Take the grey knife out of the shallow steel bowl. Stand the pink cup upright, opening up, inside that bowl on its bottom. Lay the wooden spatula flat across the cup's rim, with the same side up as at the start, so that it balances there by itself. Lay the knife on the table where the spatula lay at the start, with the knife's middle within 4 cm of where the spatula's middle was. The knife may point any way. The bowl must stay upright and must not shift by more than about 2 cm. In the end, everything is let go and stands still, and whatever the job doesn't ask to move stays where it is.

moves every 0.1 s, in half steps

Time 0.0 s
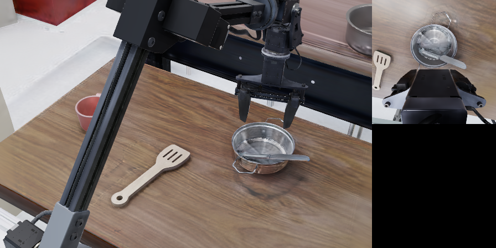C540 R528627395494597476403500522056

R476504495502504500500
R450500495504504496500
R430502494506512496500
R422492500512516493500
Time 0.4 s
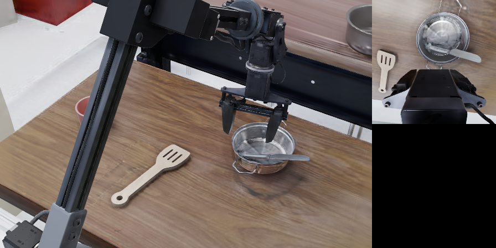C540 R520631392493597478405500532056

R414494501514514491500
R442490503510506493500
R440490503510506493493
R432496500512516491493
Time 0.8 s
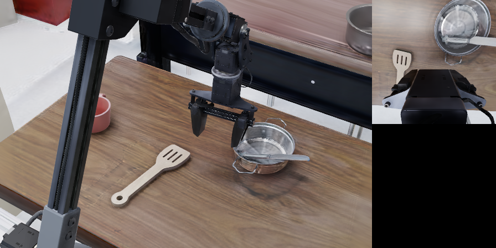C540 R511632392495598484409502542053

R418500494510514493500
R438494501510506495500
R438500501510506495500
R432510500512514493500
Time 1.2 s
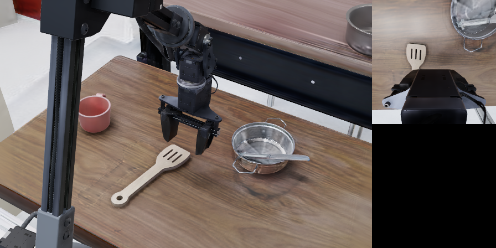C540 R498634390496599490417502555050

R426514496512512493500
R440506499508504496500
R456510500506502496495
R466516502508504496495
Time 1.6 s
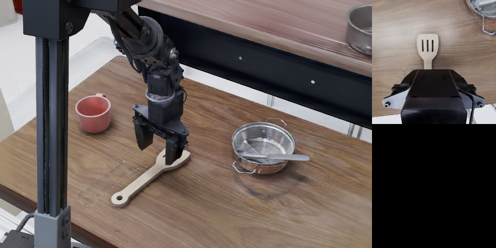C540 R489638389499600496422502563046

R470518500
R474518499502498498500
R480514501502500498500
R484506501
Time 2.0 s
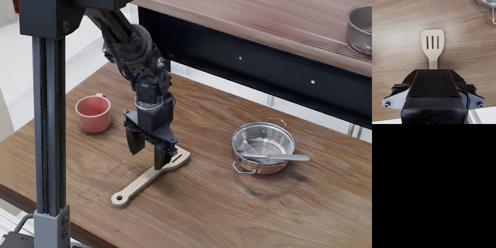C540 R485640390499600499424500565045

R490508503
R492512502
R492514500
R494514500
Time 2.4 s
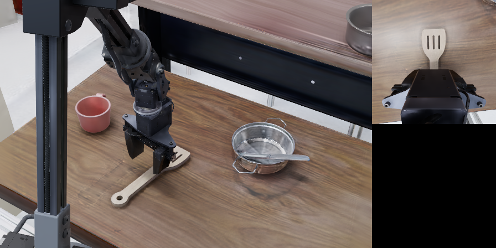C540 R485642390499600499424500565045

R494512500
R494506500
R494502500
R494498502
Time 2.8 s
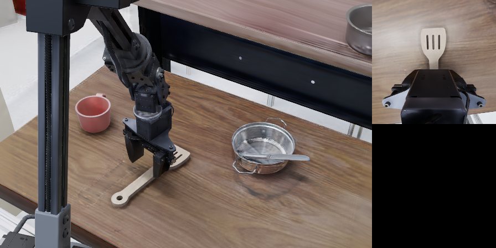C540 R485644389499600499424500565045

R494498502
R494498502
R494498502
R494498502
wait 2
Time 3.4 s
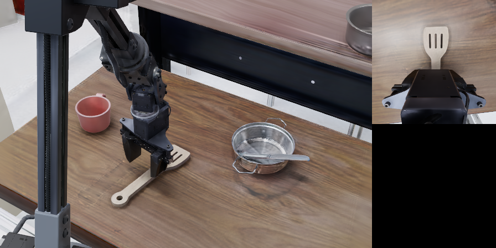C540 R484644390499600499424500565045

hold
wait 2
R508514504
R516526503
R514532501
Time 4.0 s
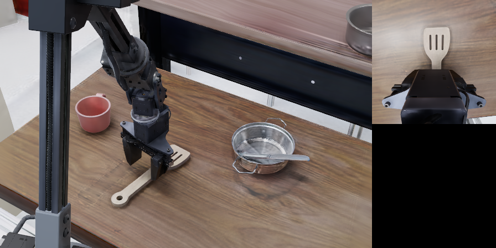C540 R484646390500600499424500565045

R510532499
R508520500500500500460
R508508500500500500460
R506502502500500500470
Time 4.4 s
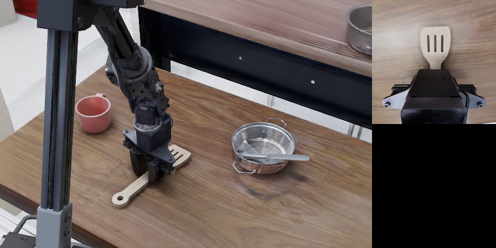C540 R485649390500600499424500565025

R506502500500500500476
R506500502500498500476
R506502502500498500476
R504490500
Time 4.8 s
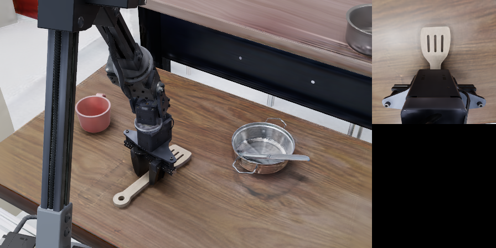C540 R485649390500600499424500565025

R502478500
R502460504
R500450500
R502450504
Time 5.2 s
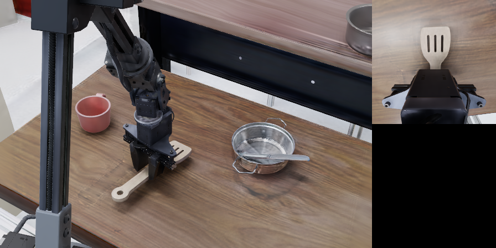C540 R485645389499600497424501565021

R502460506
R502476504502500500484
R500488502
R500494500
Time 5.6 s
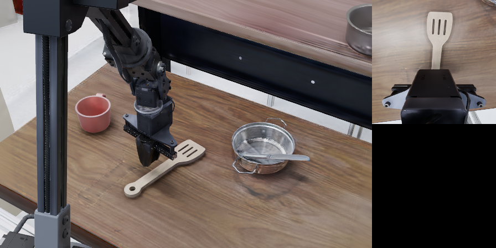C540 R485641389499600498424501565000

R500500500
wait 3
R513494509500506500523
R521492519500508500523
R521492517500508500516
